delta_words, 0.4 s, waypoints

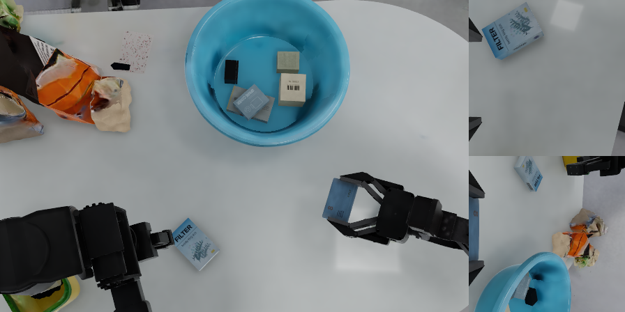R 182 723 148, -84 41 36, 32 -15 93, 68. L -160 741 66, 1 100 7, -95 3 -30, 77. Camera 848, 0 95 30, 100 0 0

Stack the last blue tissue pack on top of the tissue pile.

R right 124 up 9 near 15 tipaway 3 cw 12 tipleft 26 close 5 L right 80 down 50 away 16 tipnear 4 ccw 28 tipright 1 close 1
